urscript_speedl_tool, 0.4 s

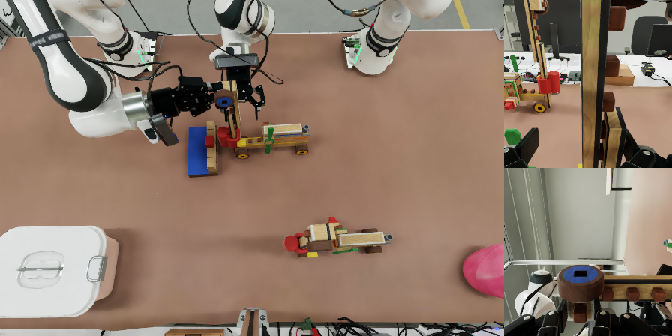R -96 555 420, 96 0 27, 0 100 -1, 31. L -47 701 415, 6 31 -95, -100 0 -6, 90. Camera 933, -2 94 35, 100 2 0

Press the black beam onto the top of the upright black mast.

speedl(in_tool([0.000, 0.000, 0.000, 0.00, 0.00, 0.00]), a=5) # right
rq_move(254) # right
speedl(in_tool([0.002, 0.021, -0.006, 0.00, 0.00, 0.00]), a=5) # left
rq_move(1) # left
